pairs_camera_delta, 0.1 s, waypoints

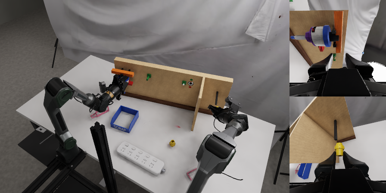R 362 83 1120, -11 -10 99, 83 54 14, 22. L -107 -86 1213, 54 -59 59, 0 -71 -71, 39. Camera 1018, 0 -71 -70

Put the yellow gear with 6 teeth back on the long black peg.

R: position x=-6 y=-7 z=-1 rotation rx=+0.9 ry=-0.9 rz=+0.1 grip=-22 | L: position x=+0 y=+0 z=+0 rotation rx=-0.2 ry=+0.2 rz=-0.3 grip=+1
